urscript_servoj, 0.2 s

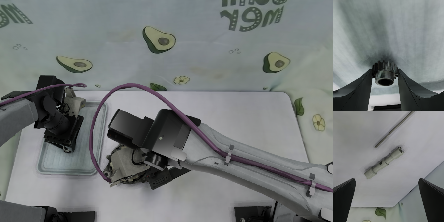R joints 64 104 95 -74 5 -49, 183 -23 160, 12 7 -99, 91 38 14, 87. L joints -2 97 55 -49 0 13, 234 309 25, -2 0 -100, -25 -97 1, 35. Camera 52 -5 728, 38 -1 -92, -3 -100 0
servoj([1.1200, 1.8117, 1.6545, -1.2995, 0.0796, -0.8481]) # right
rq_move(0) # right
servoj([-0.0357, 1.6878, 0.9528, -0.8549, 0.0017, 0.2189]) # left
rq_move(152) # left

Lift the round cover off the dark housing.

servoj([1.2073, 1.9372, 1.7515, -1.2873, 0.0511, -1.1527]) # right
servoj([-0.0377, 1.6972, 0.9454, -0.8443, 0.0018, 0.2322]) # left
rq_move(191) # left
